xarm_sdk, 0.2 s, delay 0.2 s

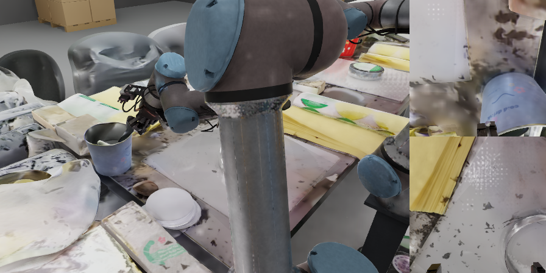R 441 -262 269, 26 -3 -97, -51 84 -17, 87. L 694 160 158, 57 -1 -82, 5 100 1, 4. Camera -55 676 669, 58 -63 -52, -73 -68 1
right.set_servo_cartesian([441.2, -261.8, 269.3, -170.3, 11.6, -146.9])
right.set_gripper_position(843)
left.set_servo_cartesian([694.1, 160.1, 158.2, 179.0, 34.6, 176.8])
left.set_gripper_position(41)

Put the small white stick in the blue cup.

right.set_servo_cartesian([441.2, -261.7, 269.1, -170.3, 11.6, -146.9])
right.set_gripper_position(850)
left.set_servo_cartesian([776.0, 212.0, 192.5, 179.8, 25.0, 169.9])
left.set_gripper_position(3)
